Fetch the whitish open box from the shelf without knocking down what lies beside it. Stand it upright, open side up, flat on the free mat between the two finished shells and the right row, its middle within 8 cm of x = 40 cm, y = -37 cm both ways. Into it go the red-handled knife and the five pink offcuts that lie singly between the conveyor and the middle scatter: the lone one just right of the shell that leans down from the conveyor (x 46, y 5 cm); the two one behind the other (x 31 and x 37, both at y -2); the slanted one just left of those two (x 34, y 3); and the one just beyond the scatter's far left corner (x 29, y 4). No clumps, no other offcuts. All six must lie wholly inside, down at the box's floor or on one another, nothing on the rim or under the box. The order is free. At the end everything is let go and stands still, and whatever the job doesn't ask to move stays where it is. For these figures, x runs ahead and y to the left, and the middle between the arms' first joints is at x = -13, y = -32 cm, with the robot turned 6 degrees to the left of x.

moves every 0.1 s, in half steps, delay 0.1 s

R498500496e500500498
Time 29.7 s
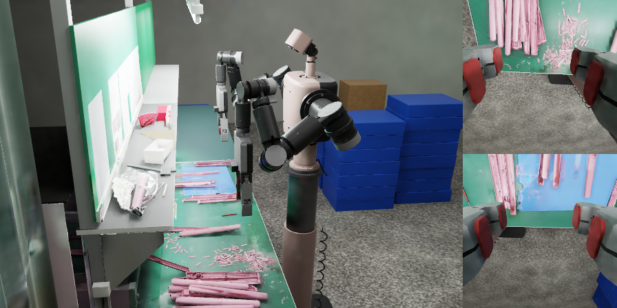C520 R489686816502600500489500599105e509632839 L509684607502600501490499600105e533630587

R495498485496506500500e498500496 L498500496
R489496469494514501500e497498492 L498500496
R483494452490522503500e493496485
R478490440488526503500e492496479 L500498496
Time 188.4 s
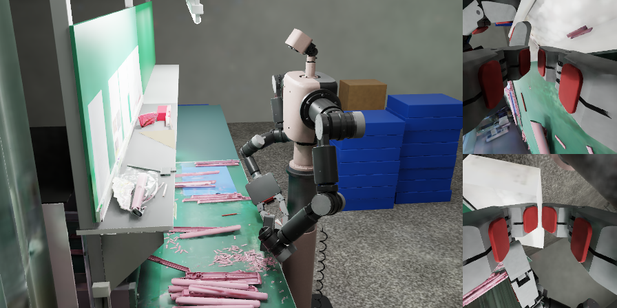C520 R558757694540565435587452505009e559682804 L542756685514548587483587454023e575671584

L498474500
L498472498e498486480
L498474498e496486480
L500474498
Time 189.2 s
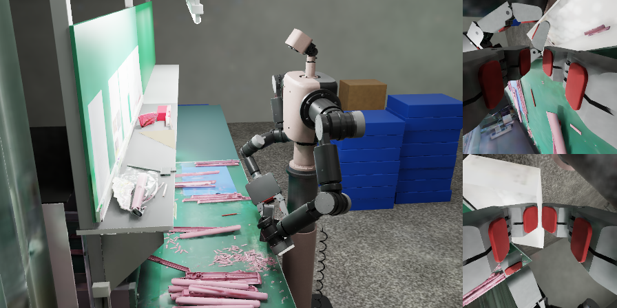C520 R558757694540565435587452505009e559682804 L541745685514548586483587454024e577667577

L492474499
L492476499
L490474499
L490474499
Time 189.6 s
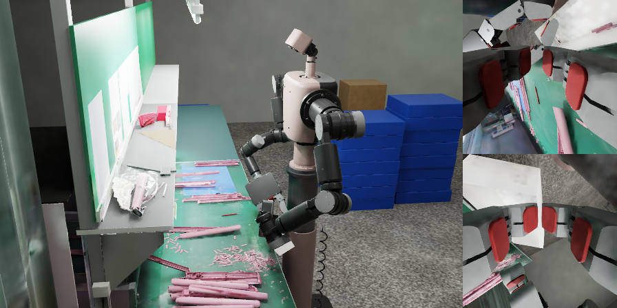C520 R558757694540565435587452505009e559682804 L540740685514548586484587454024e576665575

L492474499
L492474501
L494484499
L496494500
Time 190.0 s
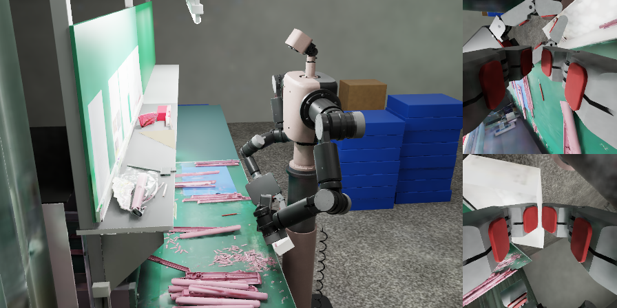C520 R558757694540565435587452505009e559682804 L538735685514548586483587454023e575663573

hold
hold
hold
hold
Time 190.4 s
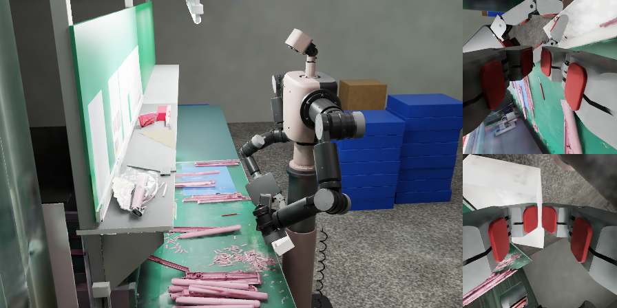C520 R558757694540565435587452505009e559682804 L538734685514549586483587454022e575663573

hold
hold
hold
hold
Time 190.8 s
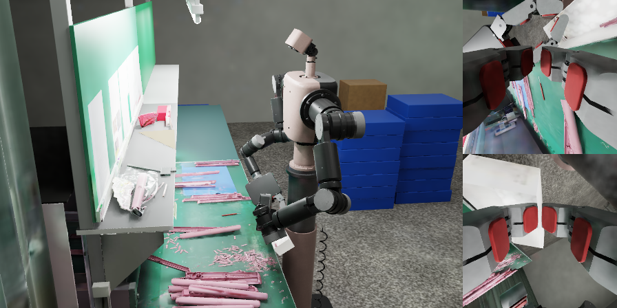C520 R558757694540565435587452505009e559682804 L538734685514549586483587454021e575663573

hold
hold
hold
hold
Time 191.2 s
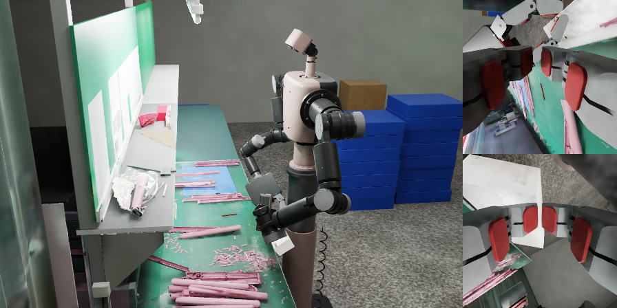C520 R558757694540565435587452505009e559682804 L538734685514549586483587454021e575663573

hold
hold
hold
hold
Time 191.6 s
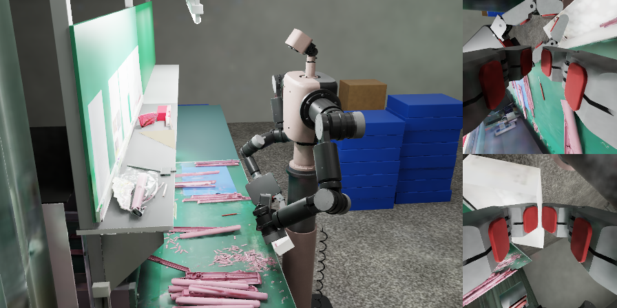C520 R558757694540565435587452505009e559682804 L538734685514549586483587454021e575663573

hold
hold
hold
hold
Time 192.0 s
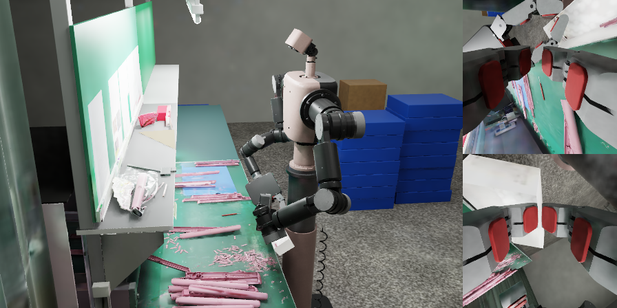C520 R558757694540565435587452505009e559682804 L538734685514549586483587454022e575663573

hold
hold
hold
hold
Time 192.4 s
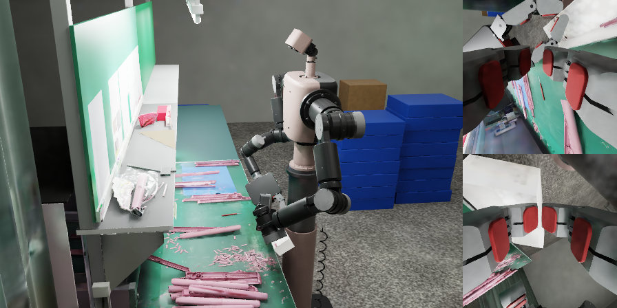C520 R558757694540565435587452505009e559682804 L538734685514549586483587454023e575663573

hold
hold
hold
hold
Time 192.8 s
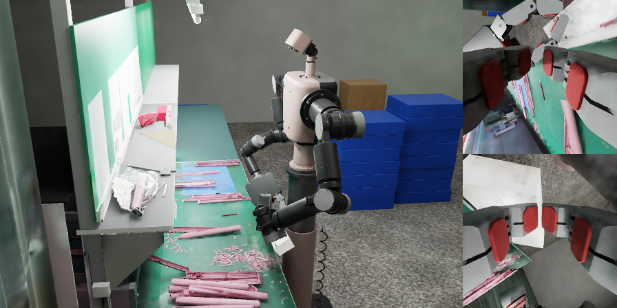C520 R558757694540565435587452505009e559682804 L538734685514549586483587454024e575663573

hold
hold
hold
hold
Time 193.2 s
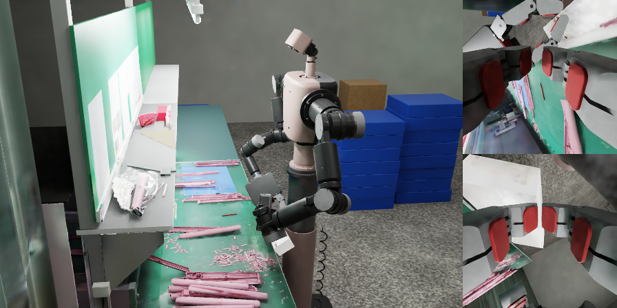C520 R558757694540565435587452505009e559682804 L538734685514549586483587454024e575663573

hold
hold
hold
hold
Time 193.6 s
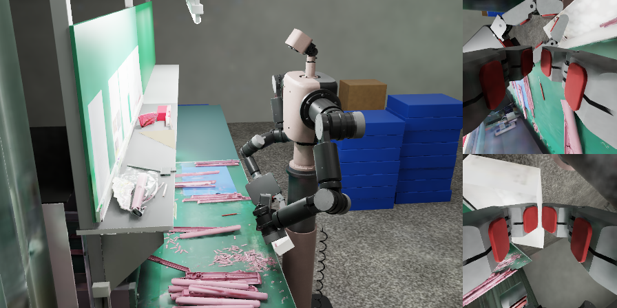C520 R558757694540565435587452505009e559682804 L538734685514549586483587454022e575663573

hold
hold
hold
hold
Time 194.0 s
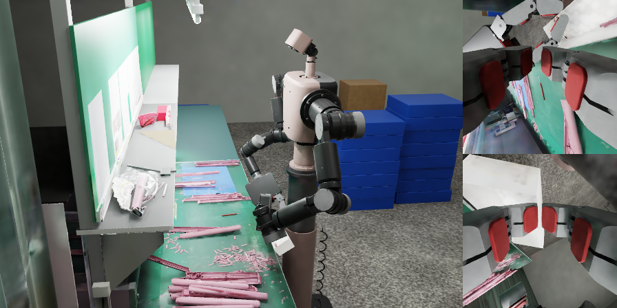C520 R558757694540565435587452505009e559682804 L538734685514549586483587454021e575663573

hold
hold
hold
hold
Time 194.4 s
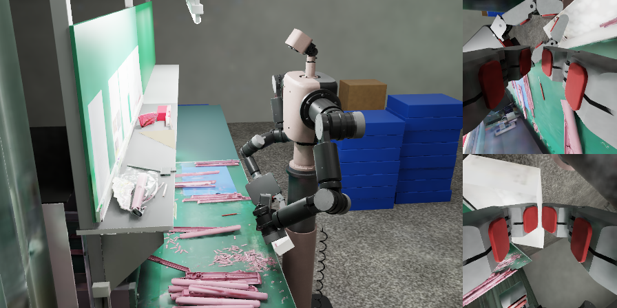C520 R558757694540565435587452505009e559682804 L538734685514549586483587454022e575663573

hold
hold
hold
hold
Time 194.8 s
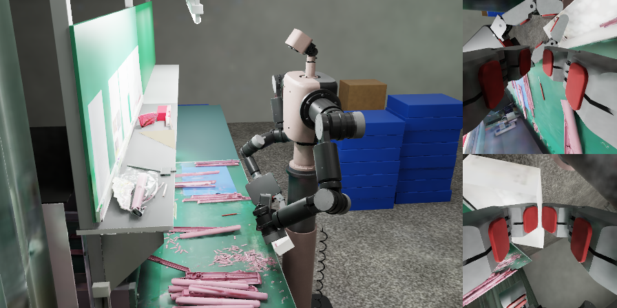C520 R558757694540565435587452505009e559682804 L538734685514549586483587454023e575663573

hold
hold
hold
hold
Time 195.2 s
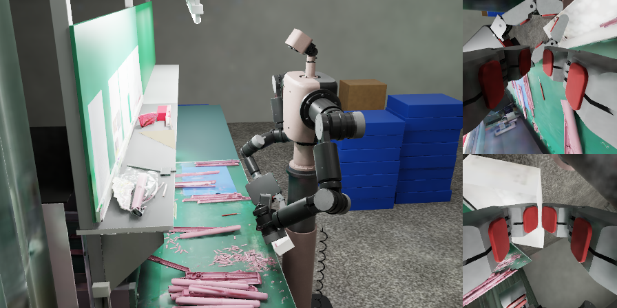C520 R558757694540565435587452505009e559682804 L538734685514549586483587454024e575663573

hold
hold
hold
hold
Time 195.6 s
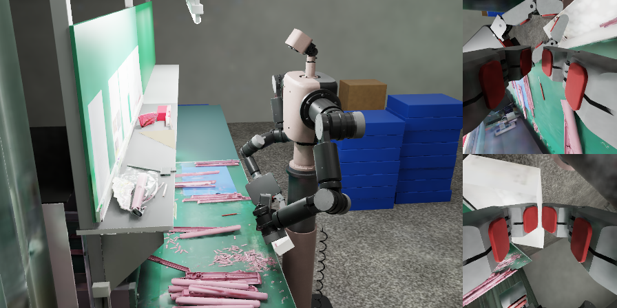C520 R558757694540565435587452505009e559682804 L538734685514549586483587454023e575663573

hold
hold
hold
hold
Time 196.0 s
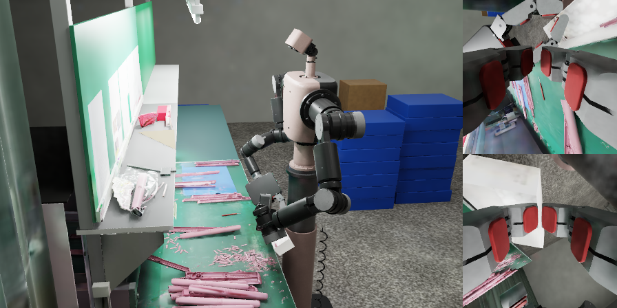C520 R558757694540565435587452505009e559682804 L538734685514549586483587454022e575663573

hold
hold
hold
hold
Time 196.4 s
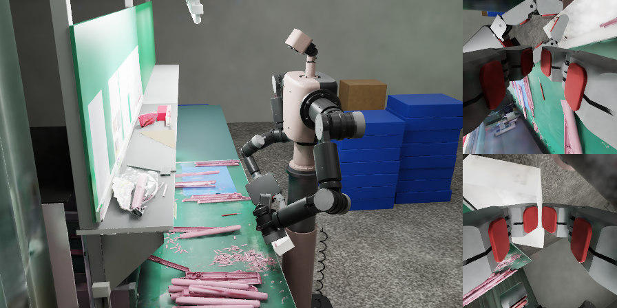C520 R558757694540565435587452505009e559682804 L538734685514549586483587454021e575663573

hold
hold
hold
hold
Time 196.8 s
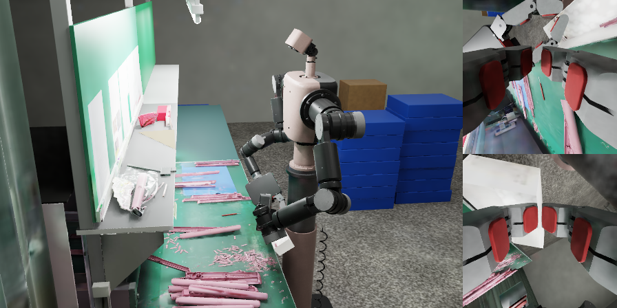C520 R558757694540565435587452505009e559682804 L538734685514549586483587454021e575663573

hold
hold
hold
hold
